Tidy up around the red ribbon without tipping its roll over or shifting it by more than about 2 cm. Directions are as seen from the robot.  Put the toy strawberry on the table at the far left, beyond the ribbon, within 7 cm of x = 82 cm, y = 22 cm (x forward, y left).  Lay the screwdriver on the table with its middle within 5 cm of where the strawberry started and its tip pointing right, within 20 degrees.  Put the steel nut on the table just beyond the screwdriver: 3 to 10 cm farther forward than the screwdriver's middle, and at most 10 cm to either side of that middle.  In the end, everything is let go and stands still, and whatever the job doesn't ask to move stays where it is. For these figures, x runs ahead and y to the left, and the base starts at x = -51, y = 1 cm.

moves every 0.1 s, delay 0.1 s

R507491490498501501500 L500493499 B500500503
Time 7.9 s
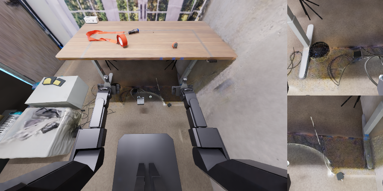C559 R577636350508557582599485501099e584609233 L439631350489553584599514504099e437608232

R516485478496502501500 L501486498501500500500
R528467466496502502500 L501472497505501501500
R537462455493503502500 L500465495505501500500
R541454454495504500500 L498460492505501500500
R536452456496503501500 L495457491506500501500
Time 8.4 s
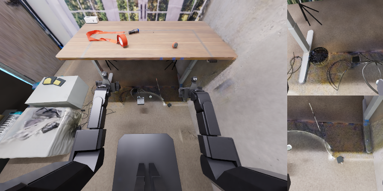C559 R586626336506568573600490501099e591607224 L440620350490549586599513504099e437608232

R535453455495503501500 L495454491506500502500
R538454454495504500500 L496453490506501501500
R537453454495503500500 L496453491507501501500
R536455453494503501500 L495453491507500502500
R538455454494504500500 L497454492506500501500
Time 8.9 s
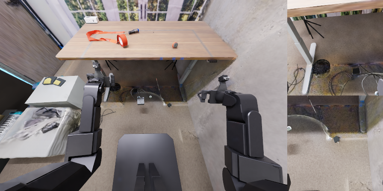C559 R602605313504578562600496498099e605599210 L440599347491541591599514504099e434608231

R537456454494504499500e548456466 L498453493507501501500
R536457455494504500500e551447463 L496454496507501501500
R537458452491502497500 L496457497506500501500
R532462461494503499500 L497464497505500501500
R527469465495503499500e527442464 L498469497505501501500
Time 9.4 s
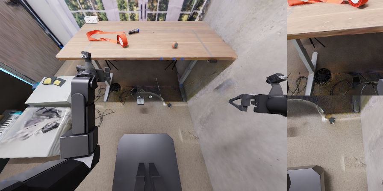C559 R619585290503586551600501493099e624578195 L440581344492534594599513504099e432607234

R522476473495502498500e519452472 L497477498504500502500
R517482479496501498500 L496481498503500501500
R509490490 L498488499
R505497496e502490494 L497492500
R502501498e503491496 L497495500
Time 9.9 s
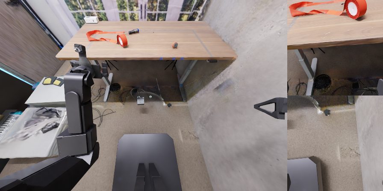C559 R627576281504588547600500491099e631562185 L440573343493531595599513503099e431606236

R501501497 L497495500
L497495500
L497495500
L497497500
L498499500
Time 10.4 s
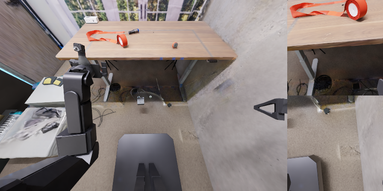C559 R627576280504589545600500491099e631561184 L440572343492530595599514504099e431606236

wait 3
B505501501
B510502503
B514503504
B518504504
B520504504
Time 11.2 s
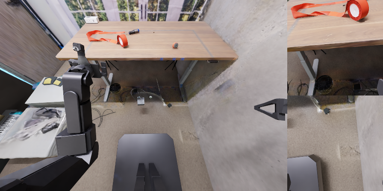C559 R627576280504589545600500491099e632560184 L439572343492530595599514504099e431606236

B520505504
B520505504
B520505504
B520505505
B520504505
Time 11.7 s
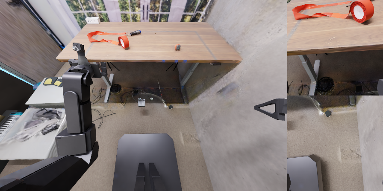C559 R627576280504589545600500491099e632560184 L439572343492530595599514504099e430606236

B520504504
B520504504
B520505504
B520505504
B520505504
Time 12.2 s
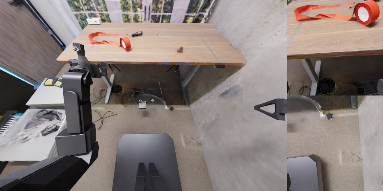C559 R627576280504589545600500491099e632560184 L439572343492530595599514504099e430606236

B520505505
B520505505
B520505504
B520505504
B520504504
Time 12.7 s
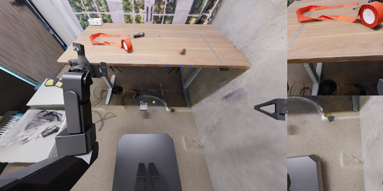C559 R627576280504589545600500491099e632560184 L439572343492530595599514504099e430606236

B520504504
B520504504
B520505504
B520505504
B520505505
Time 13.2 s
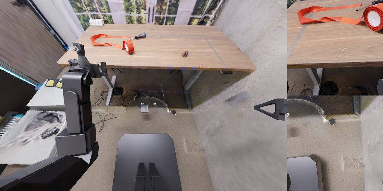C559 R627576280504589545600500491099e632560184 L439572343492530595599514504099e430606236

B520505505
B520505505
B520505504
B520505504
B520504504
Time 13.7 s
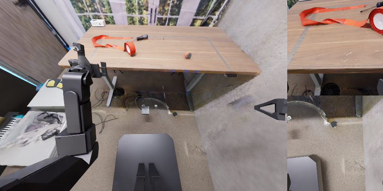C559 R627576280504589545600500491099e632560184 L439572343492530595599514504099e430606236

B519504504
B519504504
B519505504
B520505504
B520505504
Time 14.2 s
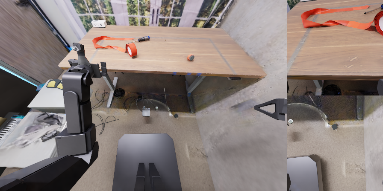C559 R627576280504589545600500491099e632560184 L439572343492530595599514504099e430606236

B520505505
B520504505
B520504504
B520504504
B520505504
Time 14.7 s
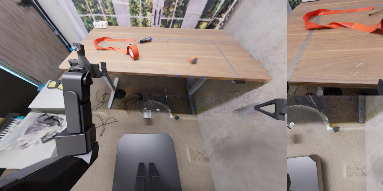C559 R627576280504589545600500491099e632560184 L439572343492530595599514504099e430606236

B520505504
B520505504
B520505504
B520505505
B520505505
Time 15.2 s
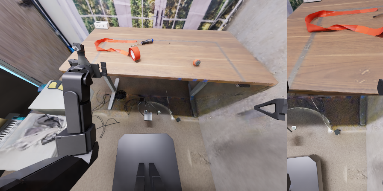C559 R627576280504589545600500491099e632560184 L439572343492530595599514504099e430606236

B520504504
B520504504
B520504504
B520505504
B520505505
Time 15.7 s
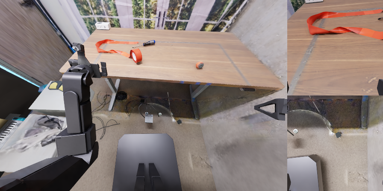C559 R627576280504589545600500491099e632560184 L439572343492530595599514504099e430606236

B520505504
B520505504
B520505504
B520504505
B520504505
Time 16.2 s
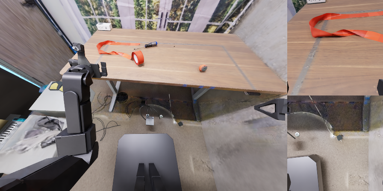C559 R627576280504589545600500491099e632560184 L439572343492530595599514504099e430606236

B520504504
B520505504
B520505504
B520505504
B520505505
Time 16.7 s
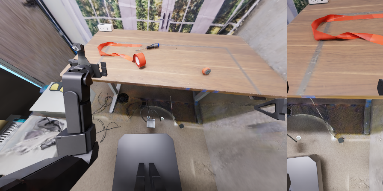C559 R627576280504589545600500491099e632560184 L439572343492530595599514504099e430606236

B520504505
B520504504
B520504504
B520505504
B520505504
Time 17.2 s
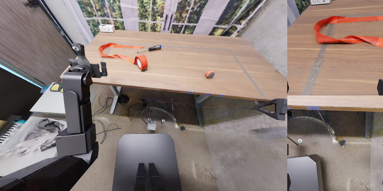C559 R627576280504589545600500491099e632560184 L439572343492530595599514504099e430606236

B520505505
B520505505
B520504504
B520504504
B520504504
